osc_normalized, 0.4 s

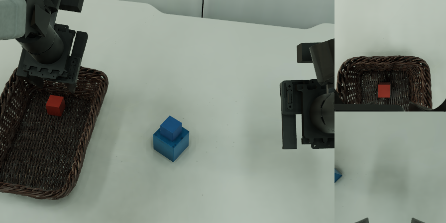R 275 -192 166, 57 10 -82, 16 -99 -1, 74. L 386 267 105, 42 -2 -91, -7 -100 -1, 60. Camera -220 -23 860, 60 8 -79, 13 -99 0

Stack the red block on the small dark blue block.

[0.000, 0.000, 0.000, 0.000, 0.000, 0.000, -0.99, 0.018, 0.058, -0.039, -0.009, -0.001, 0.026, -0.63]
